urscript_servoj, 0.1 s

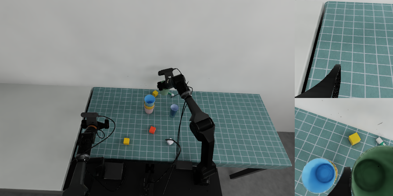R joints 26 116 -120 -3 62 4, 487 -71 282, 53 20 -83, 37 -93 1, 77. L joints 7 38 -28 -1 32 1, 231 325 218, 76 6 -65, 8 -100 0, 99. Camera -184 27 1086, 57 1 -82, 6 -100 3
servoj([0.4572, 2.0198, -2.0901, -0.0488, 1.0883, 0.0686]) # right
rq_move(58) # right
servoj([0.1194, 0.6703, -0.4803, -0.0190, 0.5517, 0.0206]) # left
rq_move(2) # left

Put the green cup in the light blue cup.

servoj([0.5414, 2.0394, -2.1153, -0.0047, 1.1086, -0.0003]) # right
rq_move(89) # right
rq_move(0) # left
